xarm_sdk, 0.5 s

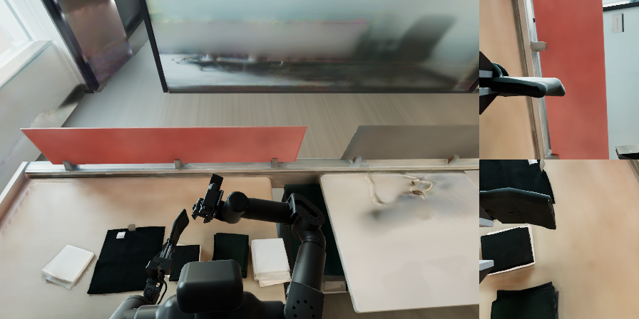R 387 76 342, 9 30 -95, -24 -92 -31, 35. L 330 221 198, 97 -19 -12, -20 -98 -6, 10. Camera -54 -57 1277, 63 -3 -78, -3 -100 2
right.set_servo_cartesian([387.5, 75.8, 342.4, -162.0, -0.4, -14.9])
right.set_gripper_position(280)
left.set_servo_cartesian([330.3, 221.4, 198.1, -152.7, -82.4, -38.6])
left.set_gripper_position(80)

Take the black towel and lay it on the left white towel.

right.set_servo_cartesian([387.6, 48.9, 349.4, -161.8, -0.5, -15.0])
right.set_gripper_position(285)
left.set_servo_cartesian([345.2, 354.8, 211.5, -143.9, -57.0, -34.7])
left.set_gripper_position(0)
